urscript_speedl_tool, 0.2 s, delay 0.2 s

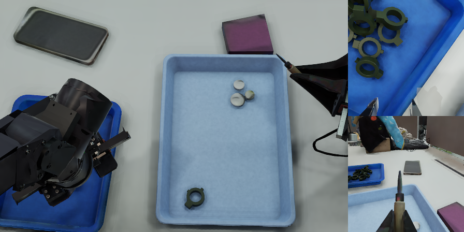R 156 739 448, -95 0 32, 32 4 95, 10. L -153 793 323, 2 96 27, 86 -15 48, 37. Camera 860, -3 89 46, 100 3 0

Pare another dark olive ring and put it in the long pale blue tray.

speedl(in_tool([0.000, 0.000, 0.000, 0.00, 0.00, 0.00]), a=5) # right
rq_move(255) # right
speedl(in_tool([0.021, -0.025, 0.004, -0.01, -0.03, -0.11]), a=5) # left
rq_move(157) # left
